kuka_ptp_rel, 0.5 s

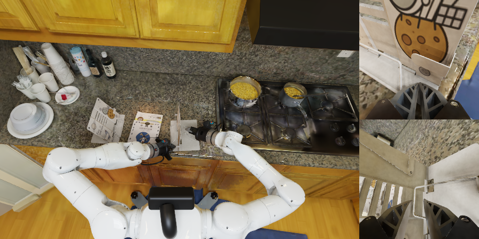R joints -26 -24 16 -108 139 24 -16, 513 -72 74, 51 70 -50, 8 -62 -78, 15. L joints 155 41 -128 -120 -91 4 6, 434 5 11, 41 -65 -64, -85 -52 -1, 0. Camera -90 -17 1146, 53 -1 -85, 1 -100 1

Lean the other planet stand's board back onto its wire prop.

R: PTP_REL {A1 16.44, A2 1.08, A3 6.44, A4 -14.05, A5 17.04, A6 0.85, A7 -33.48}
R: GRIP(39.3)
